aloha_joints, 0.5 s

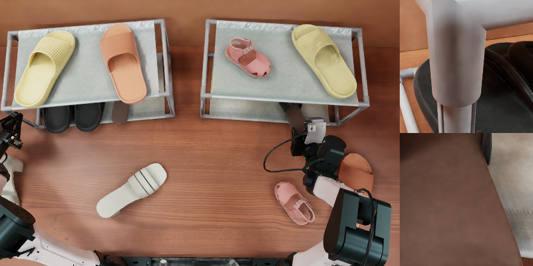R joints -17 110 40 34 -18 -11, 434 -329 33, 82 7 -56, 7 -100 -3, 48. L joints 51 132 82 26 70 23, 445 568 128, 94 -32 -13, -32 -95 0, 12. Camera 152 6 969, 28 0 -96, 1 -100 0
[0.899, 2.312, 1.437, 0.454, 1.218, 0.403, 0.12, -0.299, 1.924, 0.695, 0.594, -0.318, -0.199, 0.51]

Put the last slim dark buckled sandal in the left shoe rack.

[0.899, 2.312, 1.437, 0.454, 1.217, 0.403, 0.00, -0.324, 1.783, 0.589, 0.600, -0.349, -0.225, 0.31]
